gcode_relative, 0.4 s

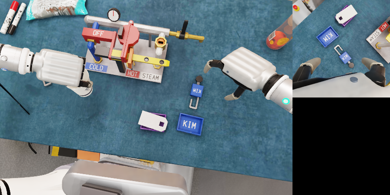R 321 -215 201, -25 33 -91, 71 71 6, 82, tips -3 49 127, -2 148 134, -9 86 77, -27 85 72, -46 91 69. L 283 183 160, 11 -5 -99, -7 -100 5, 69, tips -2 54 136, -1 141 144, 10 86 85, 28 87 81, 46 93 78. Camera 127 -52 755, 22 4 -97, 15 -99 -1

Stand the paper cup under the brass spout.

T1 G91 G1 X1.3 Y93.6 Z8.9 A12.9 B23.3 C8.9 S79.2
T2 G91 G1 X0.0 Y-84.9 Z39.9 A-1.8 B4.8 C-11.5 S23.5
